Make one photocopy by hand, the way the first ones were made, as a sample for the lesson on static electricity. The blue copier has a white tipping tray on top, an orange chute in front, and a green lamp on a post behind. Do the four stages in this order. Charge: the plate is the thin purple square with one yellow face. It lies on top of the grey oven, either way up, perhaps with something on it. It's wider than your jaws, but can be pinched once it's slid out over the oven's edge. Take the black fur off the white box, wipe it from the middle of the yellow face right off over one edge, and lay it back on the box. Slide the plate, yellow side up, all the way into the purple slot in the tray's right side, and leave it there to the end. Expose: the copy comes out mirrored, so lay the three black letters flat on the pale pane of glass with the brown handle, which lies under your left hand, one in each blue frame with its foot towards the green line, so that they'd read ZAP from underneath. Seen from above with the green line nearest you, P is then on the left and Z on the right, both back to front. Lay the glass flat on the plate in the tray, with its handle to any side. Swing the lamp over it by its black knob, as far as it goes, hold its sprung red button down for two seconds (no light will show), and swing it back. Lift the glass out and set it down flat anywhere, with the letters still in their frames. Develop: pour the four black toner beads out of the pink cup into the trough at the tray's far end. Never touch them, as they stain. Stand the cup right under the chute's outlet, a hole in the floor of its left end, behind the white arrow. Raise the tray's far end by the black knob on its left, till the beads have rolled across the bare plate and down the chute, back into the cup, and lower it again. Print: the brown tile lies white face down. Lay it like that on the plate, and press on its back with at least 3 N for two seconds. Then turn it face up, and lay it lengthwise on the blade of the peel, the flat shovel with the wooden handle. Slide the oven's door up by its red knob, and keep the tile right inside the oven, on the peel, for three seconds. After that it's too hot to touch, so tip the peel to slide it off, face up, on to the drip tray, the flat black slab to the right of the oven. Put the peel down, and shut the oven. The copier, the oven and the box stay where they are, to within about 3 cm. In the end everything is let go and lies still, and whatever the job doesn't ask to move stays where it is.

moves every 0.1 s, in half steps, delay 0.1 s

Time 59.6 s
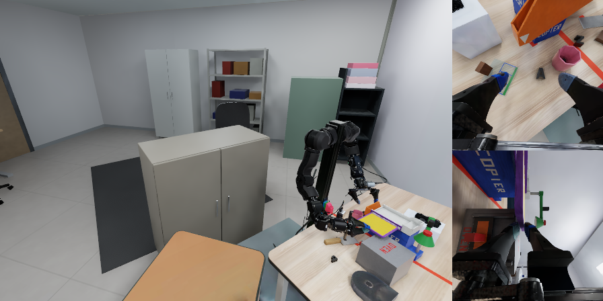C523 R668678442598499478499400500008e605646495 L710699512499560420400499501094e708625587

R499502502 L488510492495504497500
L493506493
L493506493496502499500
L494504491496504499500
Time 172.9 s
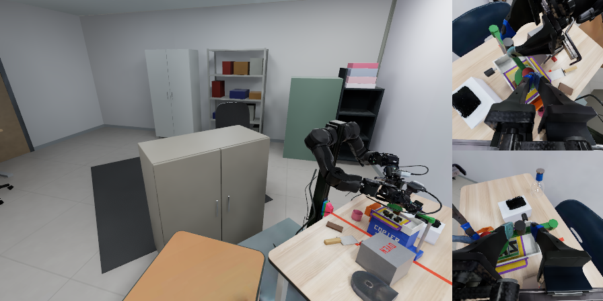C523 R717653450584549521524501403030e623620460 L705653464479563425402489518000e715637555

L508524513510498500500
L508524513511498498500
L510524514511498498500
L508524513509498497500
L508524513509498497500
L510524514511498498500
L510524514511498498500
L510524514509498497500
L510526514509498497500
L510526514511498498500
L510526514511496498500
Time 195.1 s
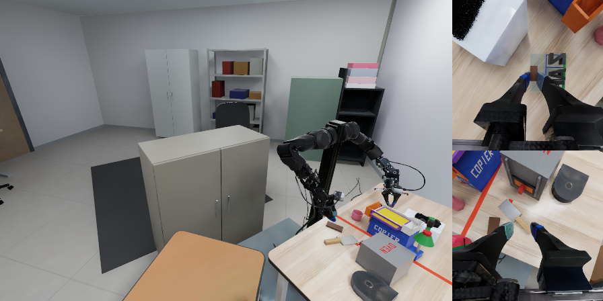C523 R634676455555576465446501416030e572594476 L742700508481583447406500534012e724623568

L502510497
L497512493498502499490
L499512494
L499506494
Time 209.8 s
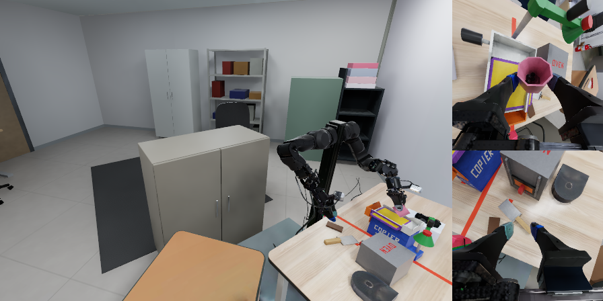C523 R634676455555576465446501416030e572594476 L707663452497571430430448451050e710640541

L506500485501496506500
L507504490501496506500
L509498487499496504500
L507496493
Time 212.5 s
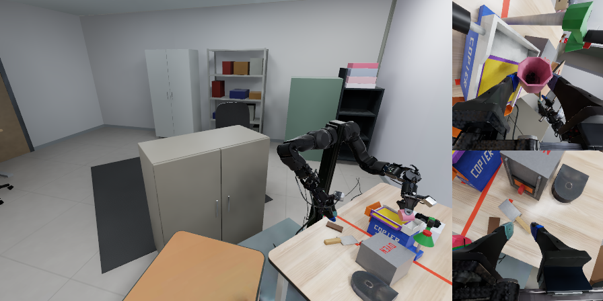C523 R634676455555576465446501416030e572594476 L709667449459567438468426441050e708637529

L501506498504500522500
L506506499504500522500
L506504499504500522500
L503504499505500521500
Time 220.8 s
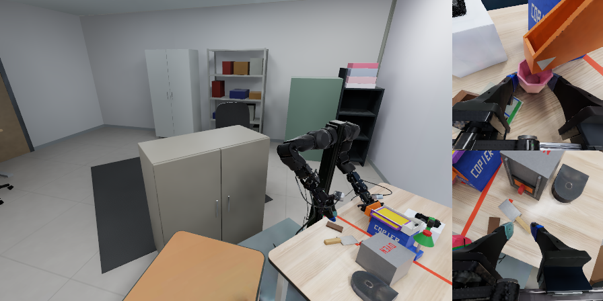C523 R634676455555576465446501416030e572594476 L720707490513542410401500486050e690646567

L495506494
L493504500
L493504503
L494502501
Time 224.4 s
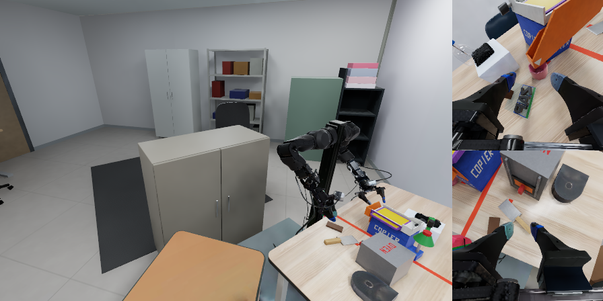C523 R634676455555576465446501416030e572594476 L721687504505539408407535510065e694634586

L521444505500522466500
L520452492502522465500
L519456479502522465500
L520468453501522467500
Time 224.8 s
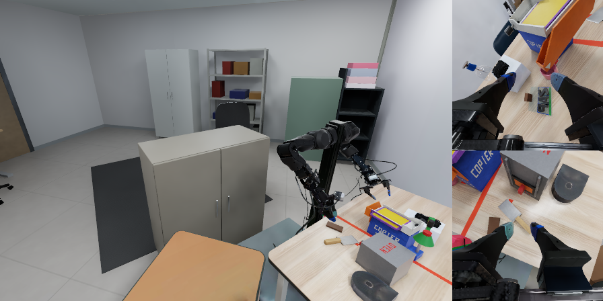C523 R634676455555576465446501416030e572594476 L724678503500540408420555524065e700630588

L523476436498522467500
L513488453499514480500
L512500458503512482500
L514502444504516476500
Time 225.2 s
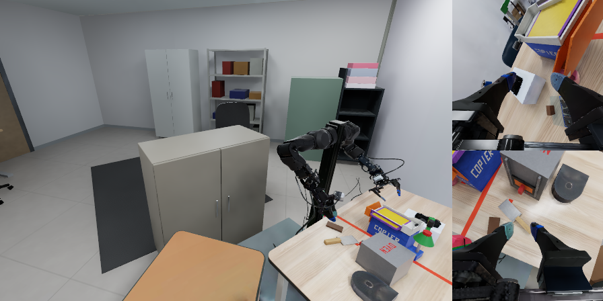C523 R634676455555576465446501416030e572594476 L728675492497539408434569531065e706632582

L516494445500514478500
L513498446500514478500
L512502438503518475500
L510496444501514481500
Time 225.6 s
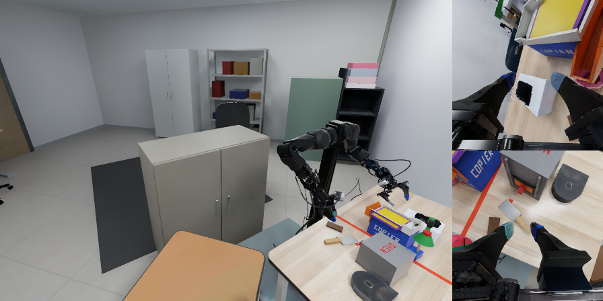C523 R634676455555576465446501416030e572594476 L732673480495541409452579538065e711635573

L512496448501514481500
L511502449502516480500
L511498449501512481500
L507500469501508488500
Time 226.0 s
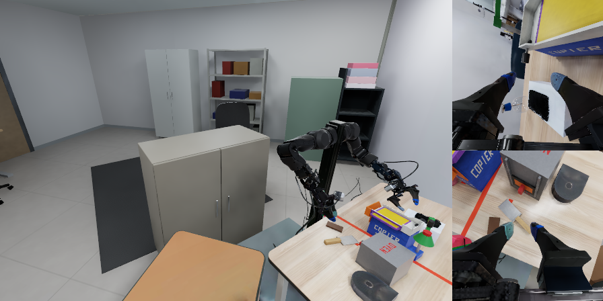C523 R634676455555576465446501416030e572594476 L735672469493542409467585542065e714636563

L501504474500506493500
L502508477503506492500
L498506474502506494500
L501504481501504496500
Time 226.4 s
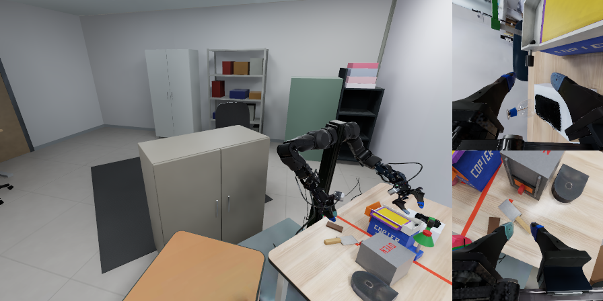C523 R634676455555576465446501416030e572594476 L736672464492543410472586543065e715636557

L500506486
L499506487501504496500
L499506484501504496500
L499504484501504496500
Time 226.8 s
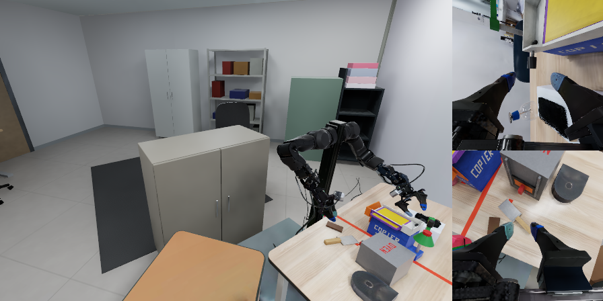C523 R634676455555576465446501416030e572594476 L736673461491543410475587543065e716636553

L498504489
L499504494
L498504499
L497502501
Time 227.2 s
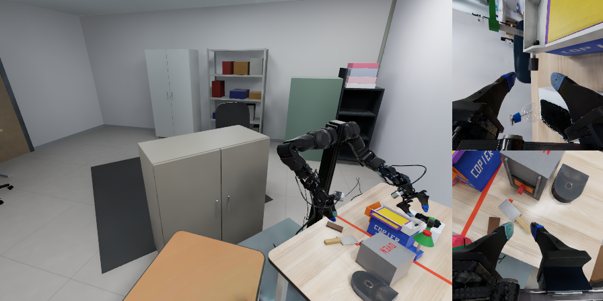C523 R634676455555576465446501416030e572594476 L736673459491543410476587544065e716636551

L496502502
L496502502
L499504502
L497504501
L497502501
L497502501
L497502501
L497502501
L496502502
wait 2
L498506496501502498494
L497508491500502500494
L496510481499502502488
L498512479499500502488
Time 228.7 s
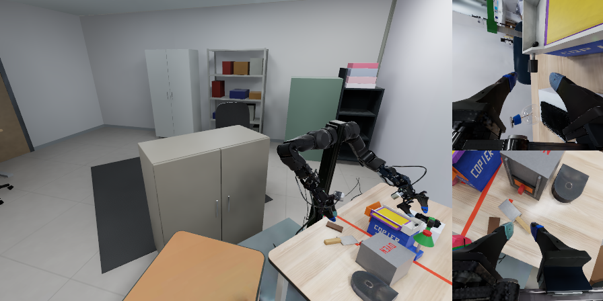C523 R634676455555576465446501416030e572594476 L736674457490542410477587544056e716636549

L498510482502500501488
L497508486502500501493
L499506487
L498508489
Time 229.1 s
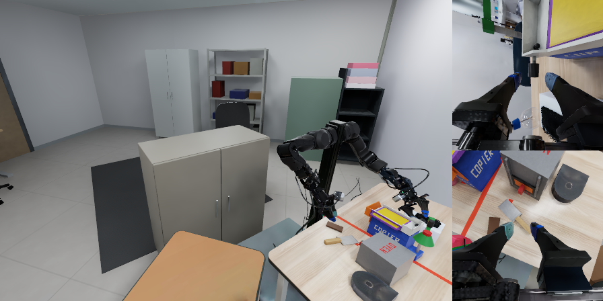C523 R634676455555576465446501416030e572594476 L735676454490543410476587544044e715636545

L497508486
L497508486
L498504492
hold
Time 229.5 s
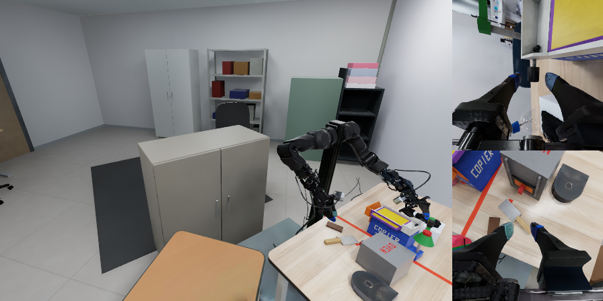C523 R634676455555576465446501416030e572594476 L735677452490543410476587544044e715636542

hold
hold
L500500500500502500494
L500500500500502500494
L500500500500500500488
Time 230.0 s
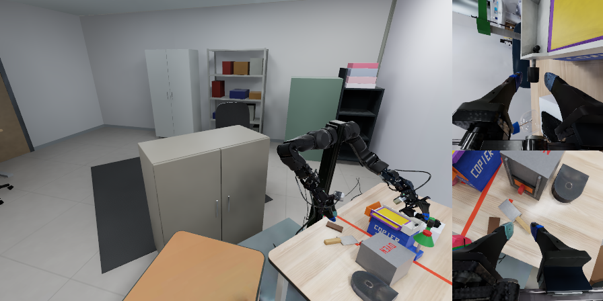C523 R634676455555576465446501416030e572594476 L735677452489543410477587544039e715636542

L500500500501500498488
L500502500500500500488
L500500500500500500488
L500500500500498500488
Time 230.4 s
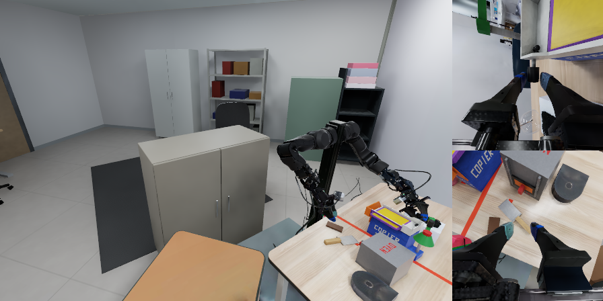C523 R634676455555576465446501416030e572594476 L735677452489543410477587544021e715636542

L498500499500500500488
L500500500500500500494
L500502500500500500494
L498500499500500500494
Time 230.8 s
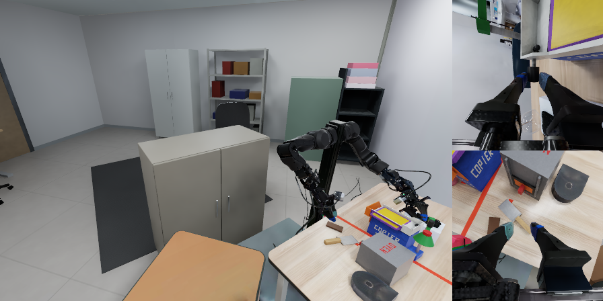C523 R634676455555576465446501416030e572594476 L735677452489543410477587544021e715636542

L500500500500500500504
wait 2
L500496500
L499492502
L499484502
L497476501
L496474502
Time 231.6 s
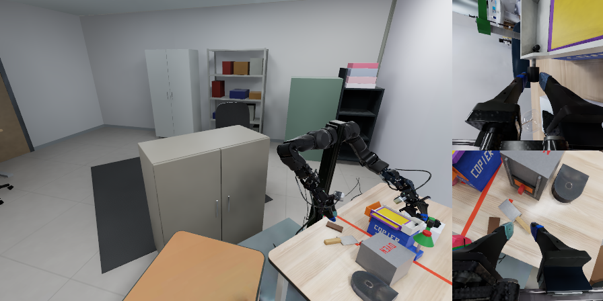C523 R634676455555576465446501416030e572594476 L735676452490544411477586546021e715636543

L496472502
L495474504
L495476504
L495478504
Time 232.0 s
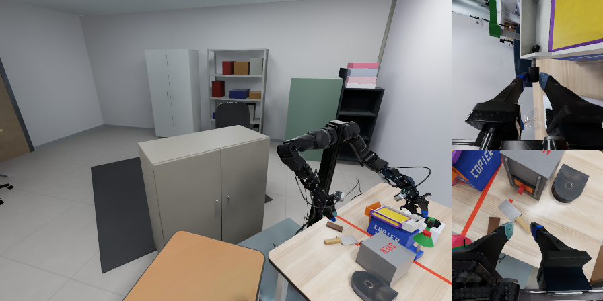C523 R634676455555576465446501416030e572594476 L735672452490544411478586545021e716636545

L495480504
L497480505
L495480507
L495478507
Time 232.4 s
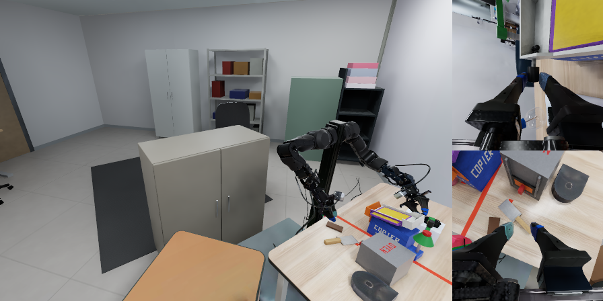C523 R634676455555576465446501416030e572594476 L734669453490544411477586545021e717635547

L494480505
L493478507
L493476510
L493474510
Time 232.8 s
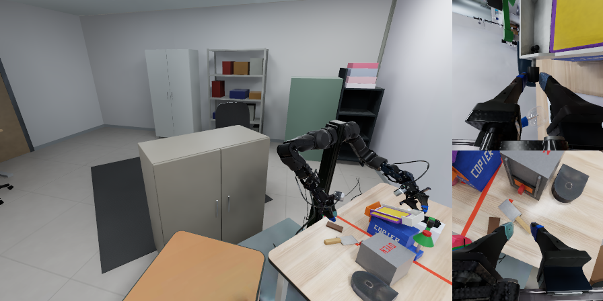C523 R634676455555576465446501416030e572594476 L734665454490543410478587545021e717635550

L493474510
L495482507
L496490502
L497496501
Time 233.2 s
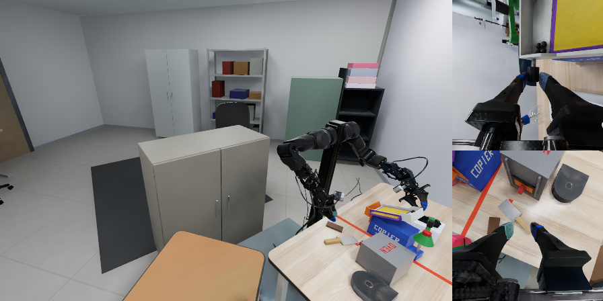C523 R634676455555576465446501416030e572594476 L733663455490544411477587545021e718635552

L497496501
L497496501
L497496501
L496496502
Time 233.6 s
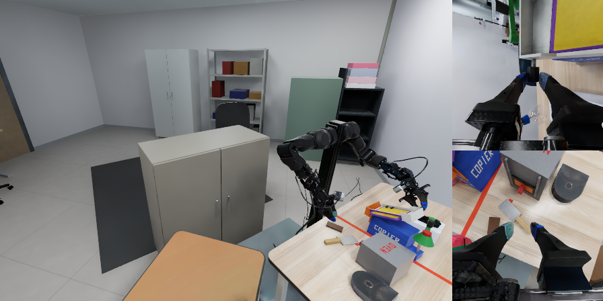C523 R634676455555576465446501416030e572594476 L733663455490544411477587545021e718635552

L497496501
hold
hold
hold
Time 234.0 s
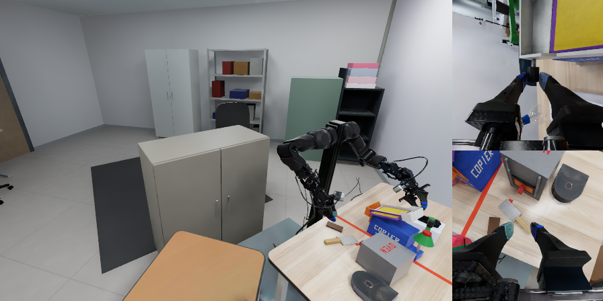C523 R634676455555576465446501416030e572594476 L733662456490543410477587545021e717635552

hold
hold
hold
hold
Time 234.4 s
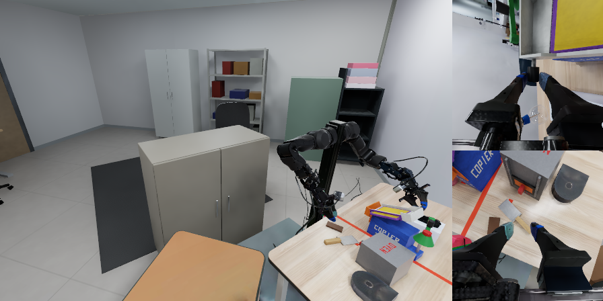C523 R634676455555576465446501416030e572594476 L733662456490543410477587545021e718635552

hold
hold
hold
L499504497
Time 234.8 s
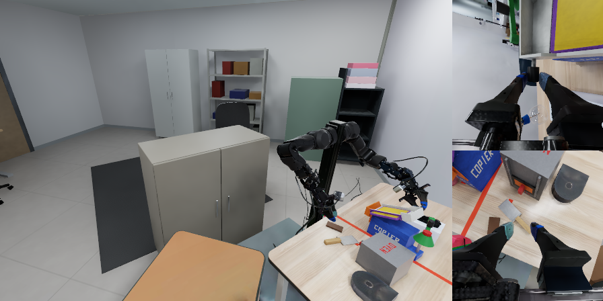C523 R634676455555576465446501416030e572594476 L733662456490543410477587545021e718635552

L501508496
L505518493
L507528490
L506536487
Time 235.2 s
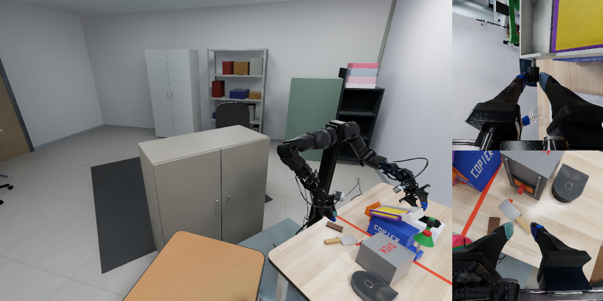C523 R634676455555576465446501416030e572594476 L734664455489542410477587543021e717635550

L506540487
L505542489
L504540491
L503530495
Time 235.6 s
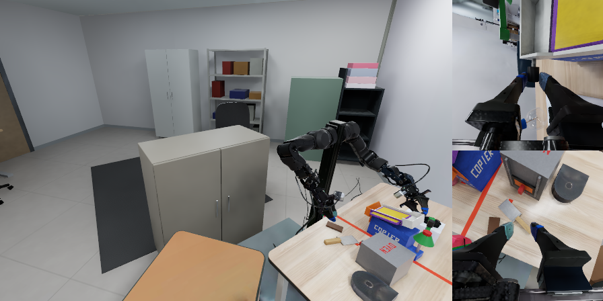C523 R634676455555576465446501416030e572594476 L735670453489542410478587543021e716636547

L502526497
L502526497
L502528497
L501520498
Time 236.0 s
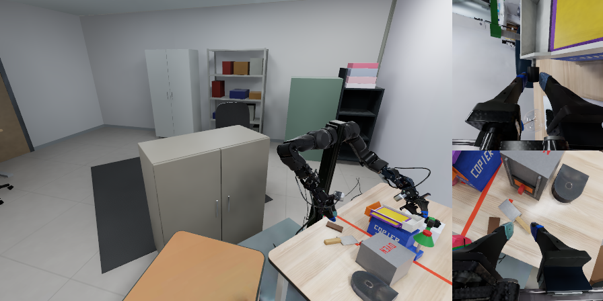C523 R634676455555576465446501416030e572594476 L735674452489542410477587543021e716636544

L501518498
L501520498
L501524498
L501522498
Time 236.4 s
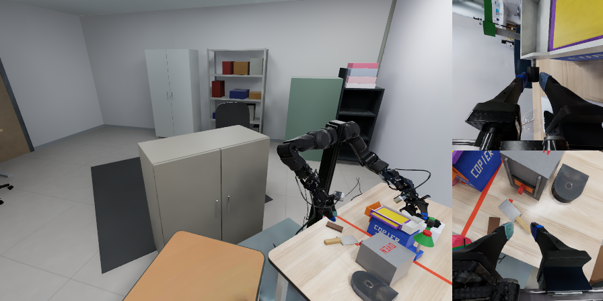C523 R634676455555576465446501416030e572594476 L735676452489541410477587543021e715636543

L500516500
L500510500
L500508500
L500508500
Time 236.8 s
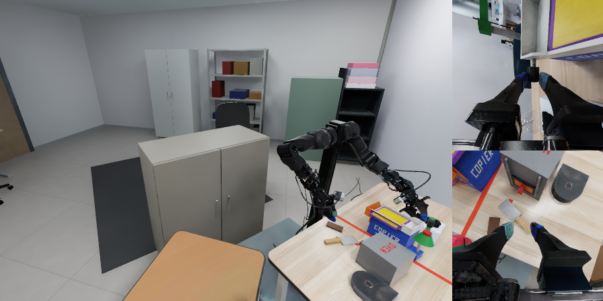C523 R634676455555576465446501416030e572594476 L735677452489541410477587543021e715636542

L500508500
L500508500
L500508500
L502510501
L502510501
L500510500
L500508500
L500508500
L500508500
R506510509503502502540 L502508501503498499529
R514520519504502505540 L502508501503498499529
R528532537507502507526 L503510499504498498518
R533542550510504510507 L504510501
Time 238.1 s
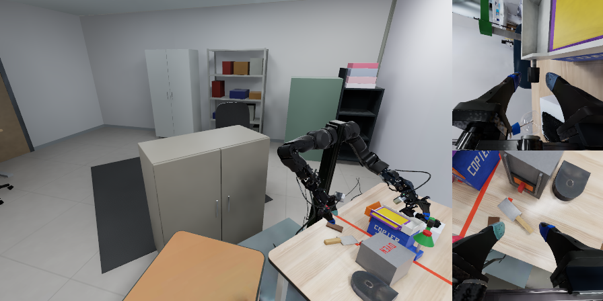C523 R635679457551579465444499417069e573598475 L735677452488541410477587543049e715636542

R527528538508502506500 L504510501
R525528537507502507500 L506506509
R526538540506504512500e511568515 L507502515
R537544552510502510500e516580523 L507500517
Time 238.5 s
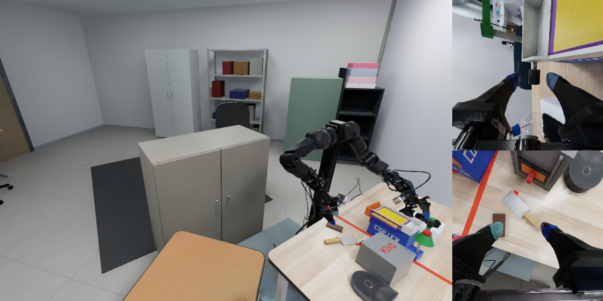C523 R642687466545584469443500418069e576609475 L733675451487540409477588542049e715636543

R530544545509508508500 L512504532506494499500
R530546548509506511500 L514496539506492499500
R531544546508504510500 L515494542507494500500
R528550537506504509500e530564533 L511496544514486507500
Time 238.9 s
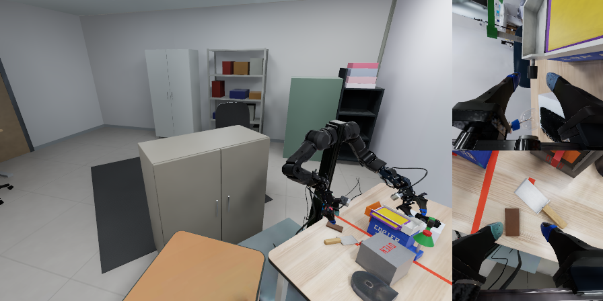C523 R648695475538588472440501420069e581623479 L734674458487542410475586544049e715637550

R523560530506506509500 L506498551521478515500
R510542521505504506500 L503500534515486510500
R501516506 L506500531515484510500
R497504498e492506521 L507504539522476518500
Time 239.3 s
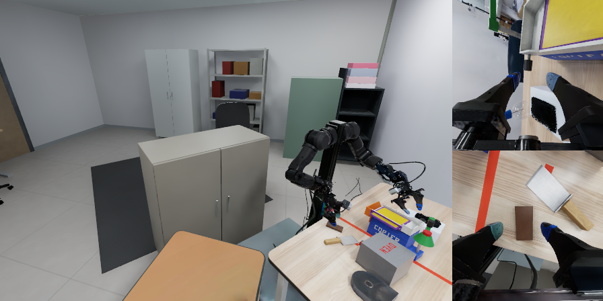C523 R651703480534590474438501421069e586632483 L733672465492550414460578549049e715637558

Re491508528 L503504548525476520500
R498502503 L503502546525476520500
L504502547525476520500e504488529
L503502546525476520500e519474533
